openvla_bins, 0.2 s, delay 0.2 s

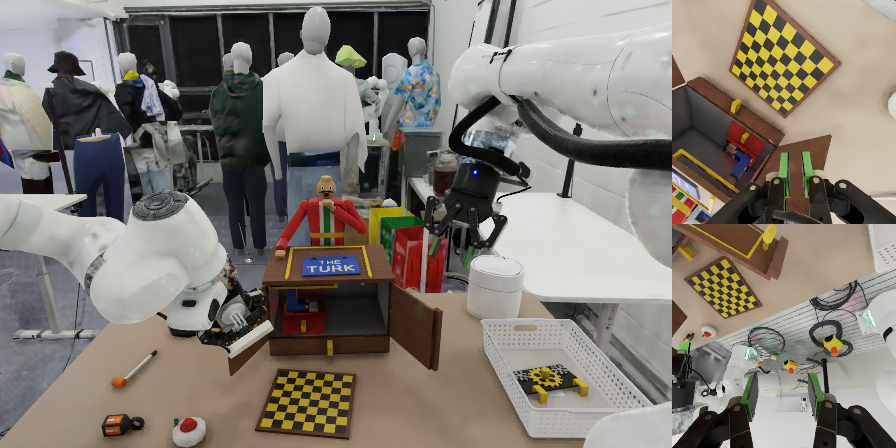R 197 58 738, -34 94 -4, 84 29 -45, 55. L -167 210 796, 18 69 71, -77 54 -33, 13. Camera 623, -1 -94 -33

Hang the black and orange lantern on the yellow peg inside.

128 128 128 128 128 128 170 95 132 115 97 119 96 147
